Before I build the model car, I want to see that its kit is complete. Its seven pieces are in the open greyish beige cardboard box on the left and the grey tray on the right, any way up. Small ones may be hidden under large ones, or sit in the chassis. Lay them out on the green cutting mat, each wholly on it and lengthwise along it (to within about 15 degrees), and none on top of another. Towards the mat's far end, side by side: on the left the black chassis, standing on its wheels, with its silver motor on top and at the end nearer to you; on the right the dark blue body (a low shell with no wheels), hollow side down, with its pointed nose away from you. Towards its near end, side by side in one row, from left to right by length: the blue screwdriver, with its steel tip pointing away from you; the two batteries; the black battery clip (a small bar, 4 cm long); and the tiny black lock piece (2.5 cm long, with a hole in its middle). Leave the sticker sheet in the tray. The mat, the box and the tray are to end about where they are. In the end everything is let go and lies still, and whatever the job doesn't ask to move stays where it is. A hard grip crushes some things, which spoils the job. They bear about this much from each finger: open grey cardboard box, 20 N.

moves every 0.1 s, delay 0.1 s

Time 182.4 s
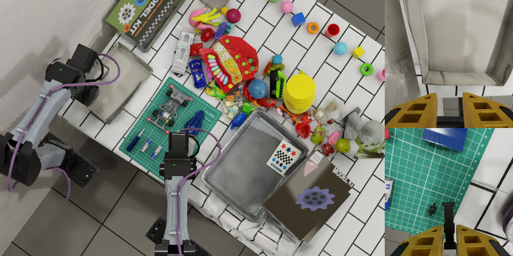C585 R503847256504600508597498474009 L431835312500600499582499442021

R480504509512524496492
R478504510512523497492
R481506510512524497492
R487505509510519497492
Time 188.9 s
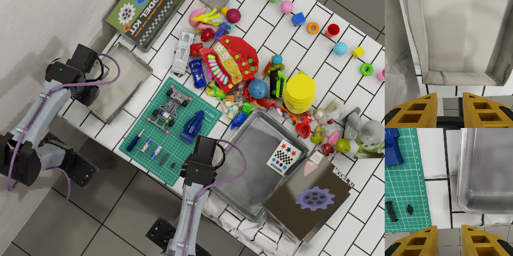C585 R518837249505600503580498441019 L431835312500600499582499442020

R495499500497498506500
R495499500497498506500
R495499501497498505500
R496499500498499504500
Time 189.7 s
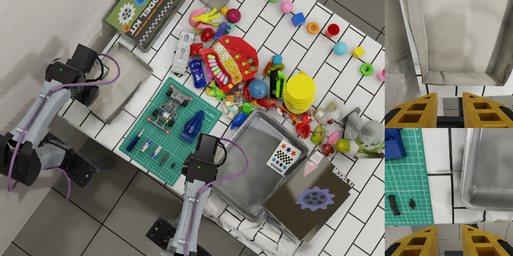C585 R517837249500600500582500442019 L431835312500600499582499442020

hold
hold
hold
hold
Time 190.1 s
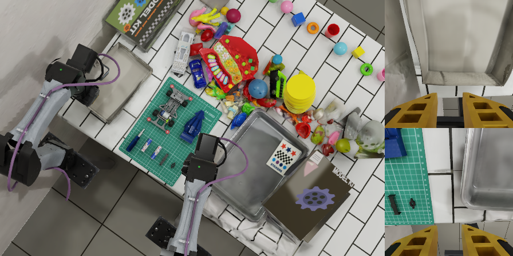C585 R517837249499600499582500442019 L431835312500600499582499442020

hold
hold
hold
hold
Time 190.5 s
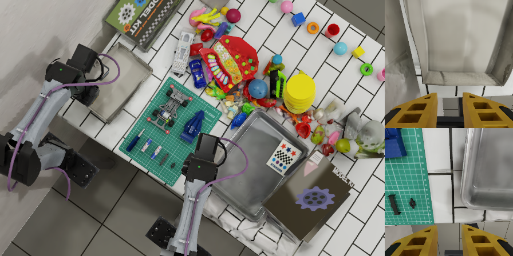C585 R517837249499600499582500442019 L431835312500600499582499442020

hold
hold
hold
hold
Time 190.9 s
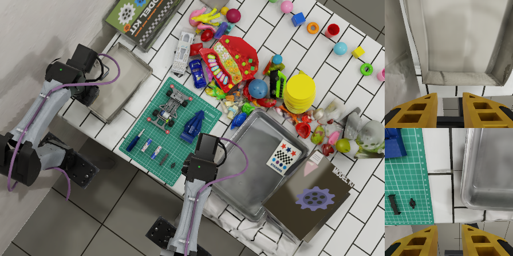C585 R517837249499600499582500442019 L431835312500600499582499442020

done
